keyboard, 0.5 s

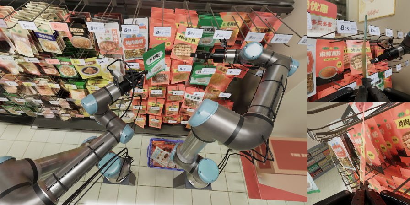R 239 581 689, -92 25 32, 40 48 78, 1. L -29 550 517, 73 9 68, 69 0 -73, 1. Camera 1941, 2 85 53, 100 -2 0

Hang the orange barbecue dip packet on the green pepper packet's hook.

R> a4 r4 s27 k2 q2 j3 x1 L> x1
